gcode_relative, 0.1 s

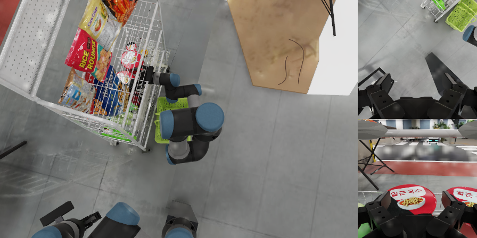R 498 -507 -336, 97 7 -23, 8 -100 0, 85. L 330 246 296, 0 0 -100, -68 -74 0, 85. Camera 61 18 1297, 5 -20 -98, -97 -25 0

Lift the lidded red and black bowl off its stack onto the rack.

T1 G91 G1 X9.0 Y0.8 Z-3.9 A0.0 B0.5 C-0.5 S84.9
